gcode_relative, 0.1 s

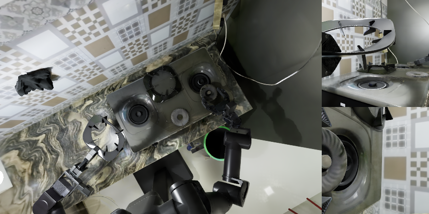R 314 -629 193, 92 -1 -39, -1 -100 0, 103. L 339 89 293, 36 -93 -6, -2 5 -100, 7. Camera 290 -283 1146, 9 -5 -100, -50 -87 -1

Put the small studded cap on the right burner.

T1 G91 G1 X9.2 Y-0.1 Z-0.9 A0.0 B0.0 C0.0 S87.1
T2 G91 G1 X0.0 Y0.0 Z0.0 A0.0 B0.0 C0.0 S0.0
